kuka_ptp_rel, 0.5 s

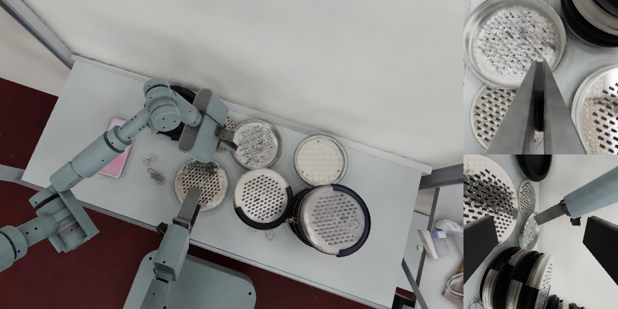R joints 134 -108 -149 -97 -62 72 -36, 363 51 130, 93 0 -37, 37 0 93, 88. L joints -160 -101 126 -83 -33 93 43, 533 13 61, -2 -50 -87, -100 0 2, 0. Camera 357 -43 914, 18 5 -98, 31 -95 0

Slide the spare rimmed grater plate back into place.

L: PTP_REL {A1 -0.21, A2 -0.20, A3 0.04, A4 0.47, A5 0.22, A6 -0.83, A7 0.35}
